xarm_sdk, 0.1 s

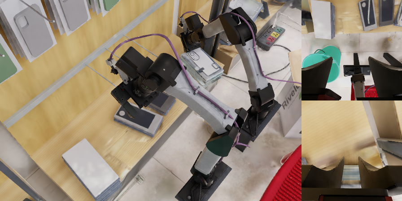R 490 -356 45, 54 -22 -81, -38 -93 1, 33. L 271 235 439, 46 1 -89, 0 -100 -1, 87. Camera -104 596 1274, 36 -40 -84, -75 -67 0
right.set_servo_cartesian([489.6, -355.6, 45.0, 179.5, -35.6, -21.9])
right.set_gripper_position(320)
left.set_servo_cartesian([270.8, 235.0, 438.9, -179.3, -27.3, -0.6])
left.set_gripper_position(850)

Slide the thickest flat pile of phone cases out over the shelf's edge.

right.set_servo_cartesian([479.4, -339.4, 61.0, 180.1, -35.8, -19.1])
right.set_gripper_position(310)
left.set_servo_cartesian([270.9, 235.0, 439.0, -179.3, -27.3, -0.6])
